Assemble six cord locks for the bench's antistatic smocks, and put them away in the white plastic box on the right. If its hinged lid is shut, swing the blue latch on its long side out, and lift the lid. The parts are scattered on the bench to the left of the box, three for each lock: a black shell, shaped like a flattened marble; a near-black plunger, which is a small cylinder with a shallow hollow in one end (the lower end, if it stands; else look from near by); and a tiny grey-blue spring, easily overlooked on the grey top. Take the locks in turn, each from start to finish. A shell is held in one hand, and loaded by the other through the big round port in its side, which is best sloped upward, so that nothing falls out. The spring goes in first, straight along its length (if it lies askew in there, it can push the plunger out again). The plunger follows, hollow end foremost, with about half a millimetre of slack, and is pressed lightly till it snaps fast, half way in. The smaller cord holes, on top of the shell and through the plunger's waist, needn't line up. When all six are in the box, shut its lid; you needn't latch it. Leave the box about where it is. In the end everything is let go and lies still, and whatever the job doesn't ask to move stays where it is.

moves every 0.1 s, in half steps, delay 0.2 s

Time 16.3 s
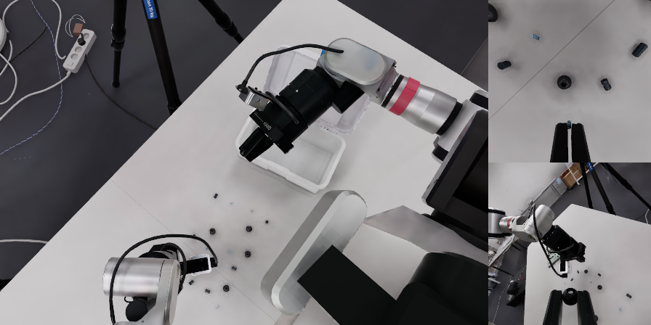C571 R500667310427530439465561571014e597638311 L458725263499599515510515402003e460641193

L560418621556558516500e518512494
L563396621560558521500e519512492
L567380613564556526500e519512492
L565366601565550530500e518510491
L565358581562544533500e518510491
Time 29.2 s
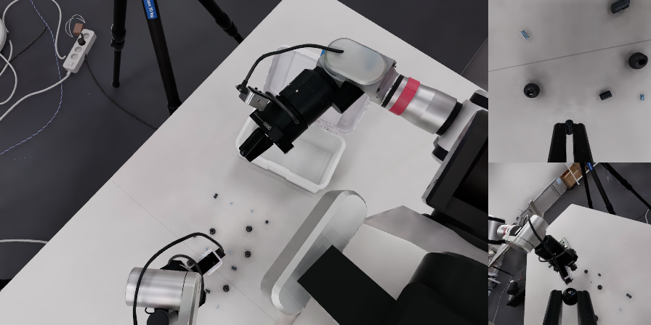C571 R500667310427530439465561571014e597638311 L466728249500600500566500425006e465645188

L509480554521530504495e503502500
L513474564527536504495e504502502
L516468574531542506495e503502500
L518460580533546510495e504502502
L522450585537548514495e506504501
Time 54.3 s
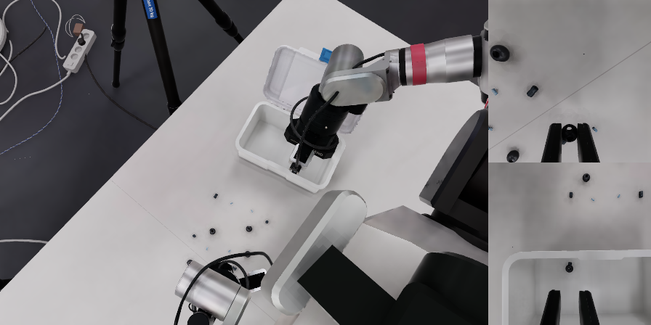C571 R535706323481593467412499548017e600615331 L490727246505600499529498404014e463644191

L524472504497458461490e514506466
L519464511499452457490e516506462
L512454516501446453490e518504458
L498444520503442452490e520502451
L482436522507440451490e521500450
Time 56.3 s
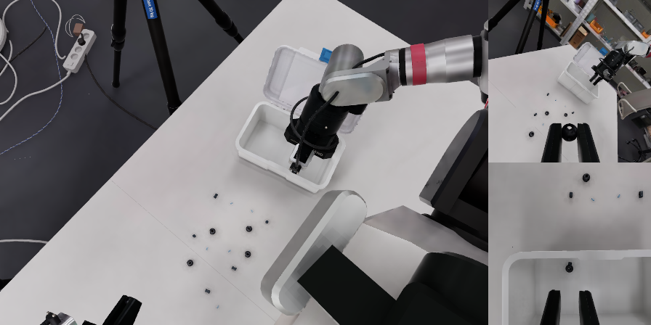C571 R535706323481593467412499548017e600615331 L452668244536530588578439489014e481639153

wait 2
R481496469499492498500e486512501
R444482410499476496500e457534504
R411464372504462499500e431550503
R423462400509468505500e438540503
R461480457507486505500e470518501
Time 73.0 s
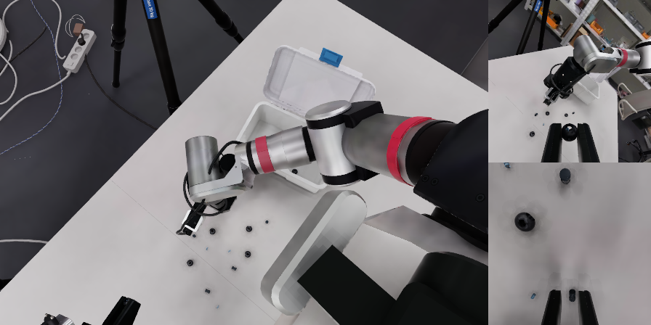C571 R481731303499600500413500548016e539641308 L452668244536530589578439489014e482639153

R496506495
R495504494
R496504495
R496504495
R498502497
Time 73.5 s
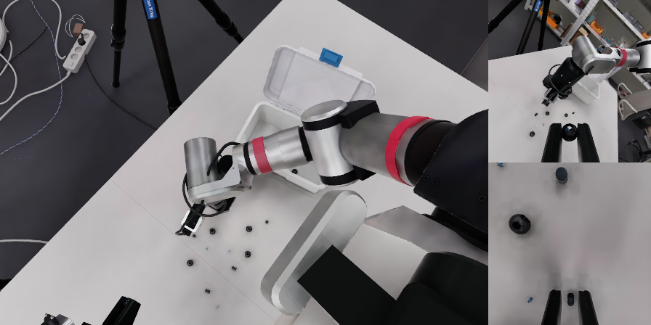C571 R481733303500600500413500549016e537640307 L452668244536530589578439489014e482639153

R496504498
R497506500
R497506500e491492505
R497506500e491492505
R499504506
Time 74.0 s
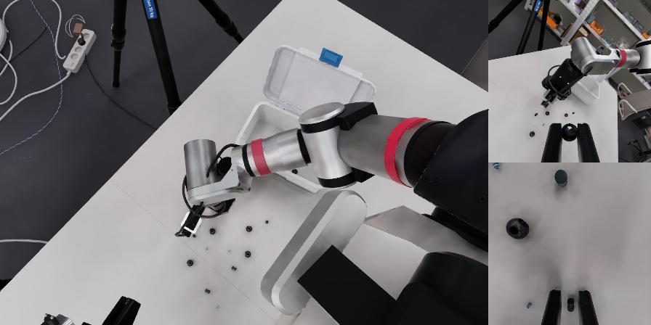C571 R480734302499600500413500549016e536640306 L452668244536530589578439489014e482639153

R502504503
R500504500
R500502500500500500489
R499502498500500500489
R499500498500500500495
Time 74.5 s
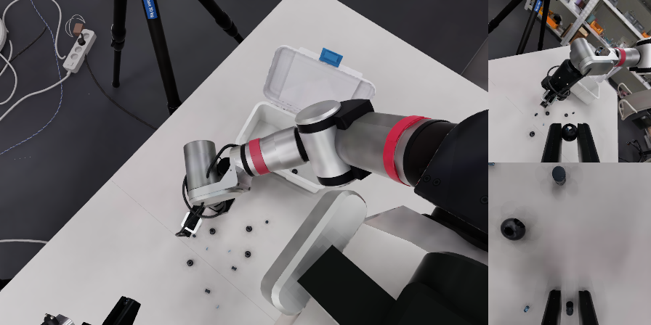C571 R480735302499600500413499549013e535640307 L452668244536530589578439489014e482639153

hold
hold
hold
R500500500500500500506
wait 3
R500488500500500500490
R502476499
R504482502
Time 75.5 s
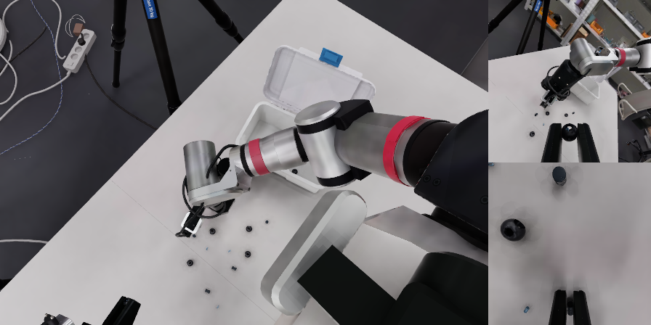C571 R480734302499600500413499549006e535640307 L452668244536530589578439489014e482639153

R505484503
R505476503
R502482503
R502494503
R502500503
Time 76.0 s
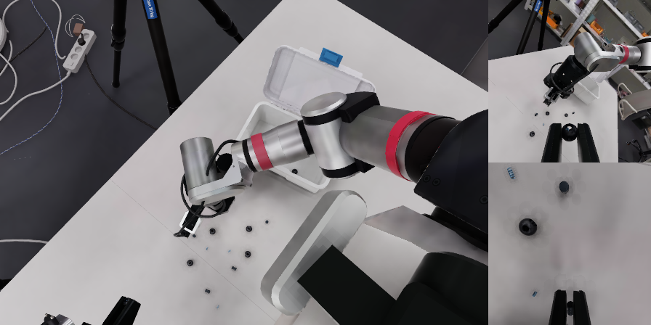C571 R480729302499600500412499548006e538639310 L452668244536530589578439489014e482639153

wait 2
R499500498500502500494e503500500
R492498486497506505495e504504499
R480494472493514513494e512506498
R470490455489520519495e515510496
R462484446485524522495e518512494
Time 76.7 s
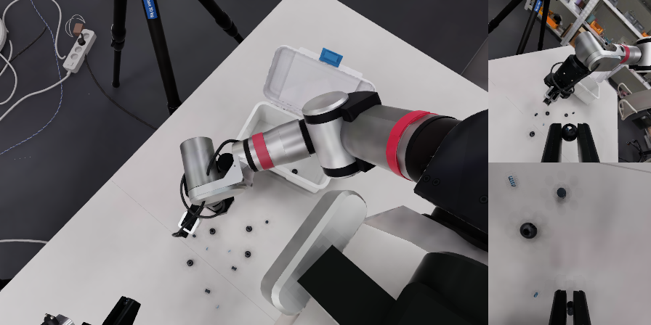C571 R479728300496600498414498552006e539639310 L452668244536530589578439489014e482639153

R454474432480528526495e521514491
R449462426474534528495e524516491
R445450418468536530495e525516490
R444438417464538531495e528518488
R447426420460540530495e530518486
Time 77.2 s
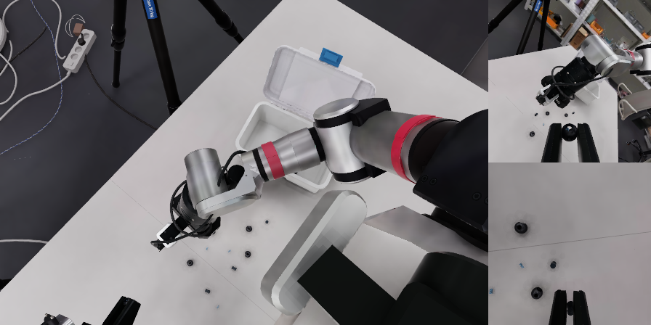C571 R467721284472595485433492574006e544643309 L452668244536530589578439489014e482639153

R448412424454542529495e530516486
R452400430451540529495e533516487
R459394438450536527495e533516487
R465390449449534525495e532514485
R472386458450532524495e530512486
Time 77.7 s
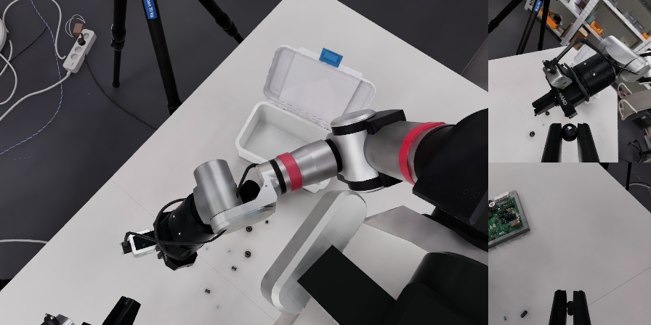C571 R454699264441573467465513593006e552647306 L452668244536530589578439489014e482639153

R480390468453528522495e528510488
R487398477457522519495e524508489
R492410486461518515495e521508488
R495426491469514512495e517506489
R498444494477510510495e512504493
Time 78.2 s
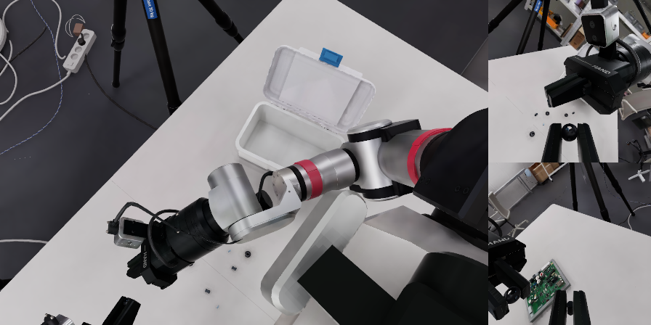C571 R448671256420544459483548586006e559649303 L452668244536530589578439489014e482639153

R499466496487506506495e508502497
R499488498e502500499
R498498501
hold
hold
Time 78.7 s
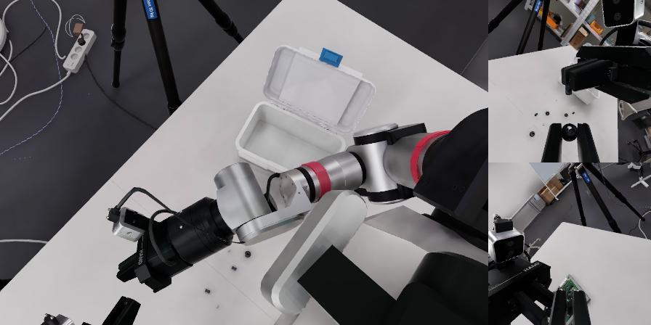C571 R448661254415533459485559579006e561650302 L452668244536530589578439489014e482639153

hold
R496496488494494487495
R493496478489490473495
R490492485492494483495
R493494485492494483495
R495498478490492475495
R491490482494492482495
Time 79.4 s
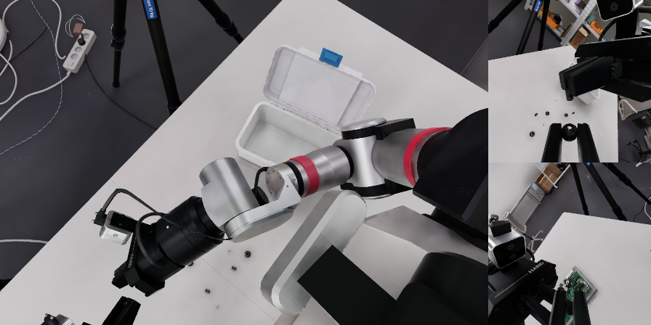C571 R447661251422542453490566575006e554648304 L452668244536530589578439489014e482639153

R496498485493494485495e465480520
R500504487494494482495e469480522
R503506488495492484495
R503506485494492482495
R503504490496496488495
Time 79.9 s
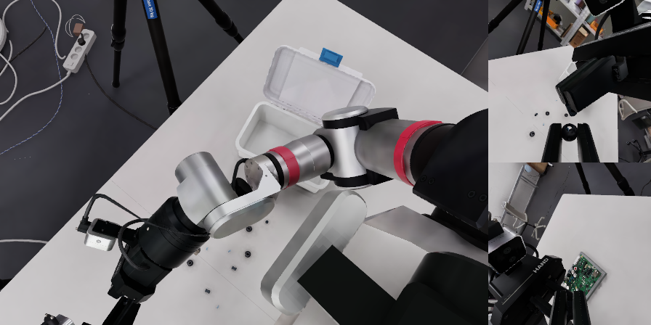C571 R446661247435551444499573569006e545644307 L452668244536530589578439489014e482639153

R501502494
R503506495e501496507
R507508492e502496509
R506508495
R505506496
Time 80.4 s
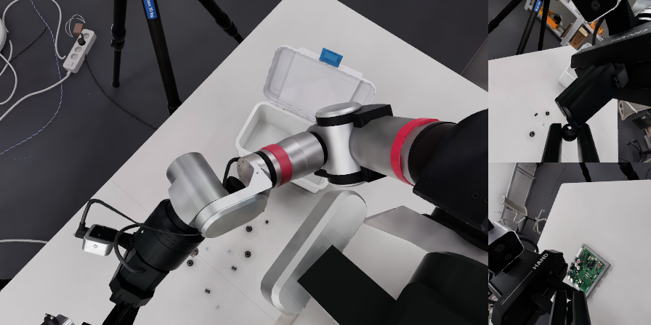C571 R447662245438553442501574567006e543643308 L452668244536530589578439489014e482639153

R503506498
R502506496
R502508496
R500508497
R500508497500500500495
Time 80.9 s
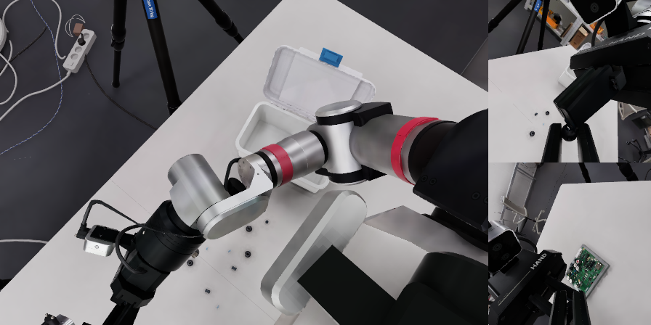C571 R447663245438553443501574567006e543642309 L452668244536530588578439489014e482639152

R500508497501500502495
R500508497e499496506
R500508497501500502495e498496507
R502506499504500505495
R504504499506502508495
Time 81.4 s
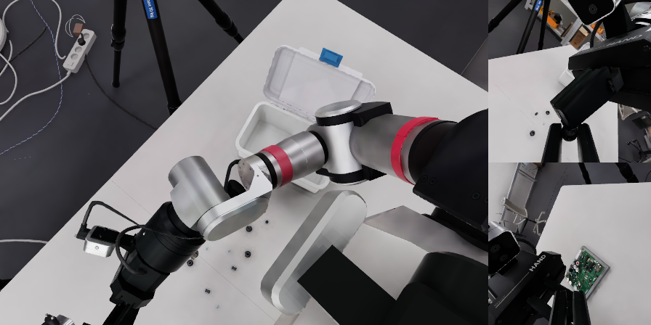C571 R446664245437552443500574567006e543643308 L452668244536530588578439489014e482639152

R506504498505504509495
R506506498505504509495
R504506499505502509495
R504506499505502509495
R504506499505504509495
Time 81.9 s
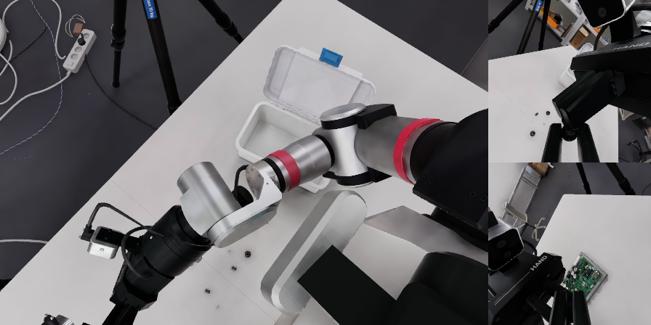C571 R446663245431549447496571570006e546644308 L452668244535530589578439489014e482639152

R506506498505504506495
R506506498505502506495
R506506498503502508495
R505504496503502508495
R505504496503504508495
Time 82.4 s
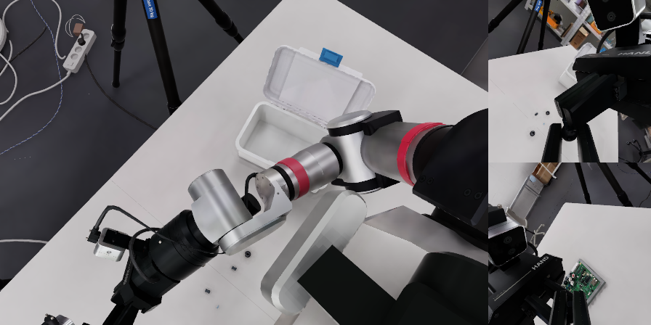C571 R446663245425544451492568573006e550646305 L452668244536530589578439489014e482639152

R505504496505504509495
R506506498503502508495
R505504496503502508495
R505504496503502508495
R505504496505502506495
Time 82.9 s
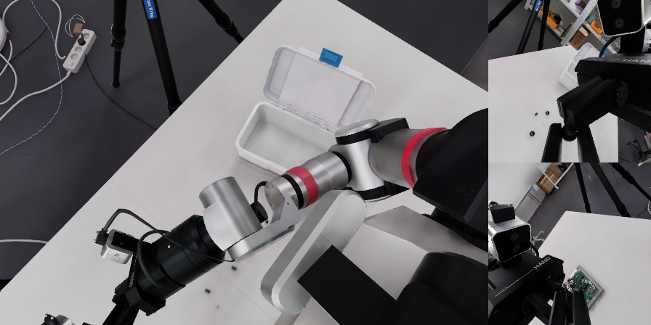C571 R447663245420539454488565575006e554649302 L452668244536530589578439489014e482639152

R505504496
R503502498501502504495
R502502499502502506495
R503502498504502505495
R503502498504502505495
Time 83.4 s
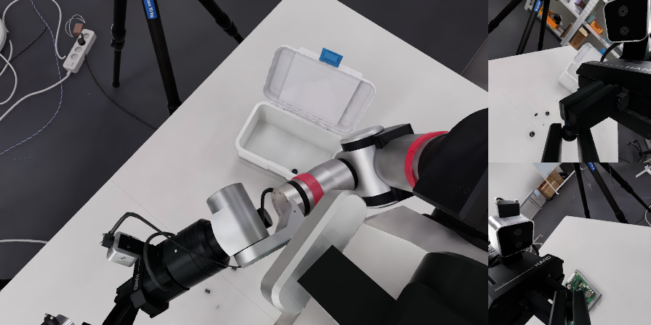C571 R447663244417535457486562578006e557650300 L452668244536530589578439489014e482639153

R503502498
R503502498501500504495
hold
R502504499
R500504497
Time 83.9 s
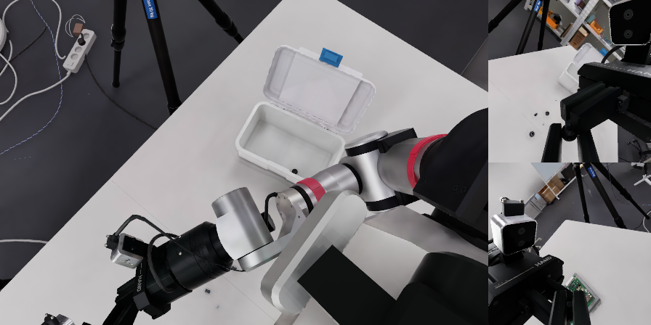C571 R448663244415533459485560579006e559651298 L452668244536530589578439489014e482639153

R502504499
R502502499
hold
L500500500500500500515
L500500500500500500515
L500500500500500500512
hold
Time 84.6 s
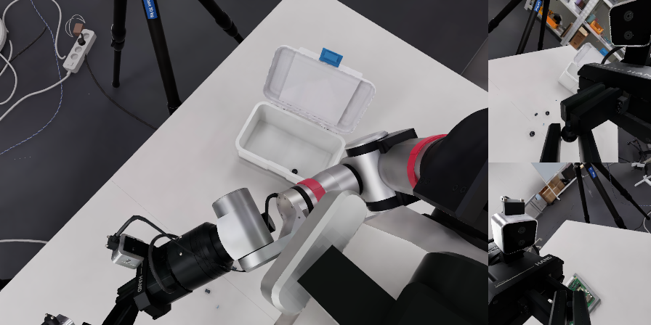C571 R448663244415533459485560579006e559651298 L452668244536530588578439489021e482639153

hold
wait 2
R495494504
R492490506
R490486510
R490484510 Le487486487
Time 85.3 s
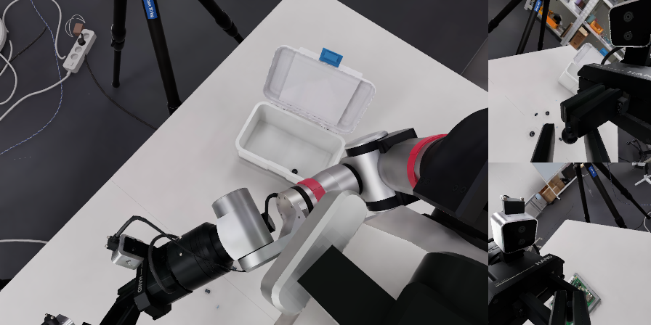C571 R448663244415533458485560579006e559651298 L452668244536530589578439489028e482639152

R493486513 Le483484485
R496492514
R498494514
R500494513
R500494510
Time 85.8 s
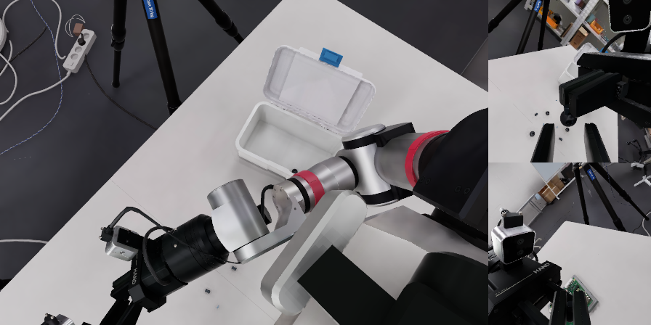C571 R446661247415533459485560579006e557650301 L452668244536530588578439489028e480637151

R499496508 Le487486490
R499496508 Le487486490
R500498510
R502498509
R502498509
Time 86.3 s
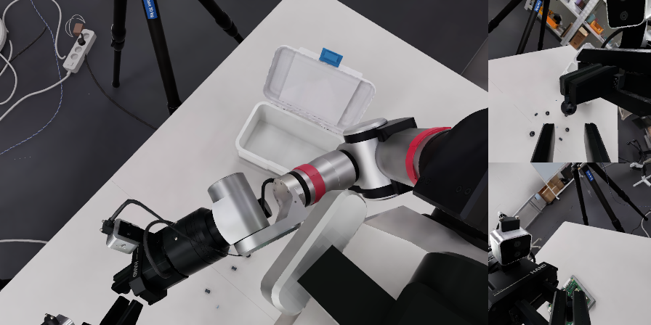C571 R446661250415533459485560579006e557649303 L452668244536530588578439489028e479636150

R501498507
R501498504
R501496504
R499496506
R501498507
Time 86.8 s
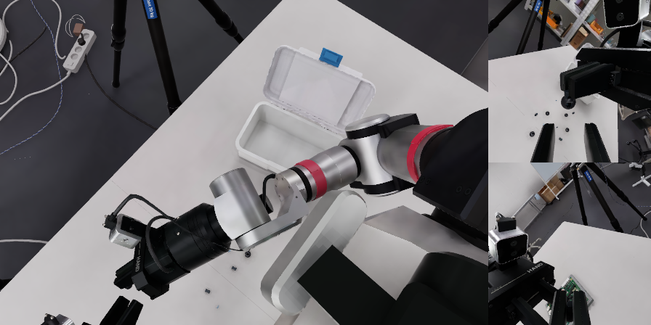C571 R447661252415533459485560579006e558648305 L452668244536530589578439489028e479636149

R501498507
R501498507 Le492492496
R501498507 Le491492495
R502498506
R502498506
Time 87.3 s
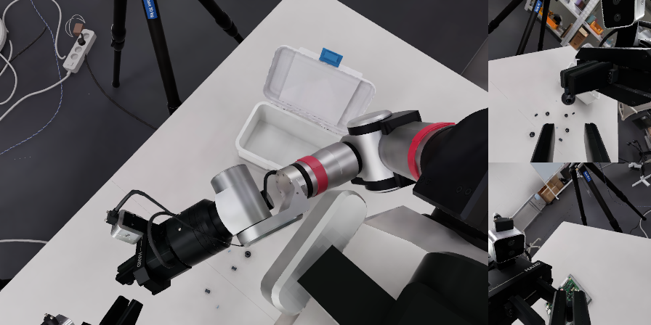C571 R447661254415534459485560579006e559648307 L452668244536530589578439489028e478635149

R500496503
R498496501
R499496498
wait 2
R501502504503500500495e503500500
R507514515507500499495e509498505
R516530530512498496495e518496514
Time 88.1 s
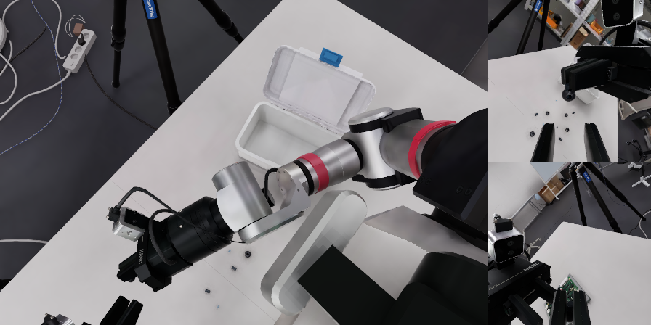C571 R448661255415533459485559579006e560647308 L452668244536530589578439489028e478635149

R530548548519498492495e527492522
R538558561527496489495e535488528
R549566571530492486495e540484532
R559570581532490485495e547480534
R571574586536488484495e553474537
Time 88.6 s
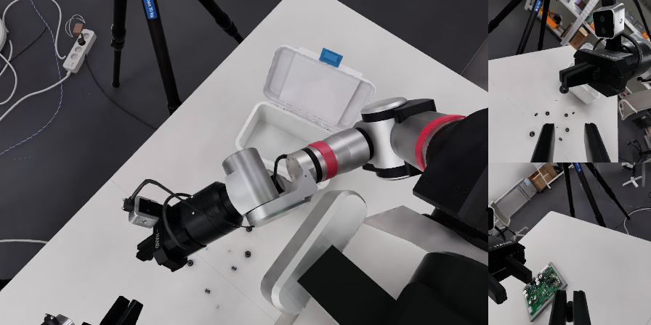C571 R454671265419544462484545588006e566645313 L452668244536530589578439489028e478635149

R581570589538486483495e554468539
R589564590536482481495e555462538
R595558591535478480495e554458536
R600552587535476480495e553454535
R601542583533474481495e552450533
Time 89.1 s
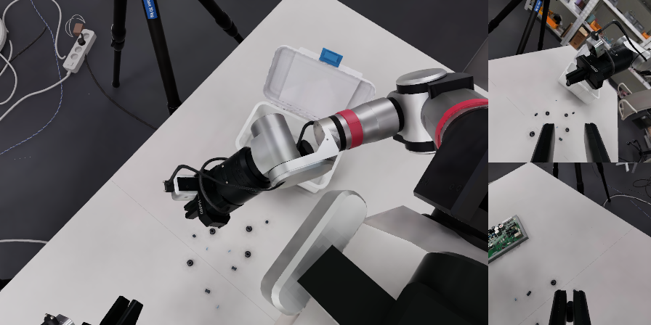C571 R474688288432566470475517595006e578637322 L452668244536530589578439489028e478635149

R602534577528474480495e549448530
R598524573525474480495e544448526
R595516565524472481495e539448523
R588510556520472484495e533450520
R579506547516476485495e528452516
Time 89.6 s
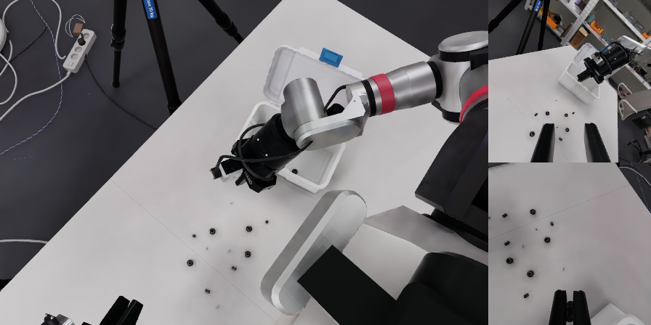C571 R501698309453585477450496587006e591623330 L452668244536530589578439489028e478635149

R565500537511480488495e521458514
R554498529508482491495e517466509
R542498520507486492495e512476506
R524500511503494495495e505486503
R511500504e501494502
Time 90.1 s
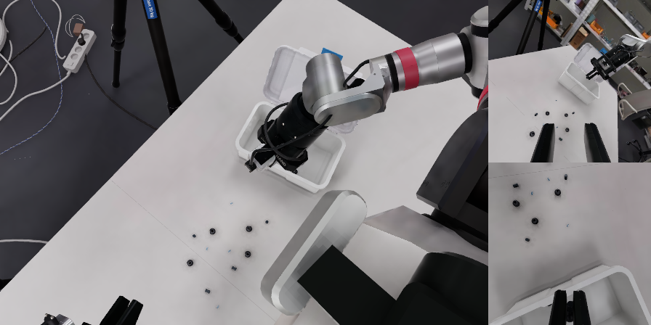C571 R516698318464591478435493576006e596614334 L452668244536530589578439489028e478635149

R504502499
hold
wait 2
R507504502500496497495e500500500
R523512513503490495495e501496502
R540522525508482491495e504494502
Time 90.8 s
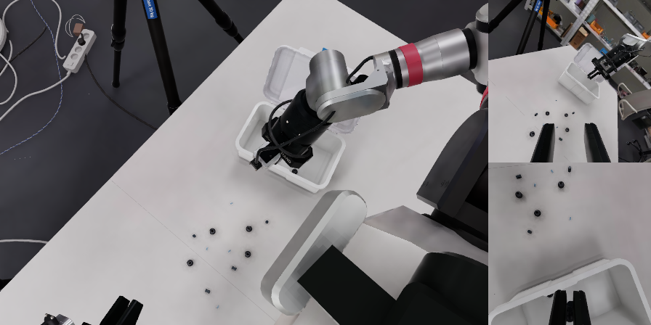C571 R518698319466592479433493574006e597612334 L452668244536530589578439489028e478635149

R557530534510476487495e504490502
R567532536509472485495e504490502
R568528538506472485495e507488502
R563522531504476486495e504490502
R553516525504480489495e506492501
